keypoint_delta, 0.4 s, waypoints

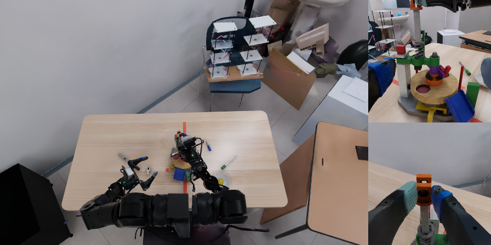R -40 941 499, -41 13 90, 91 0 41, 16. L -178 1002 370, 81 -19 55, 56 -1 -83, 83. Camera 1224, -2 86 52, 100 2 0

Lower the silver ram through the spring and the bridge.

R500499500513497505484497492 L500500500503500496498500504
